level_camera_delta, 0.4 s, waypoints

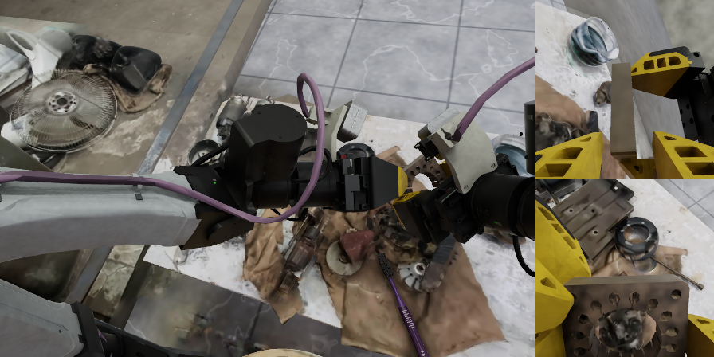R 139 418 210, -42 70 58, 81 1 58, 69. L 94 404 213, 94 32 12, 34 -82 -46, 32. Camera 561, -14 86 49, 99 16 0

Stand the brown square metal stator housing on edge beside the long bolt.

R500500500500500500459 L504501504501498499499
